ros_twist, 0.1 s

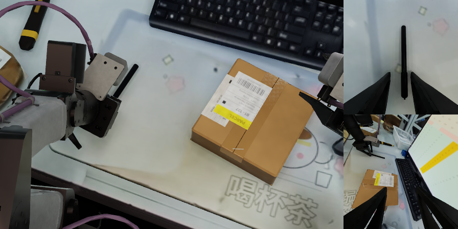R 310 -74 209, 42 81 -40, 86 -22 45, 58. L 244 259 14, 50 -7 -86, -16 -99 -1, 40. Camera -107 -2 881, 40 15 -91, 34 -94 0

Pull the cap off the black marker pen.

right_twist: {linear: {x: 0.000, y: 0.000, z: 0.000}, angular: {x: 0.00, y: 0.00, z: 0.00}}
right_gripper: {position: 0.056}
left_twist: {linear: {x: 0.045, y: 0.006, z: 0.038}, angular: {x: -0.01, y: -0.17, z: -0.04}}
left_gripper: {position: 0.039}
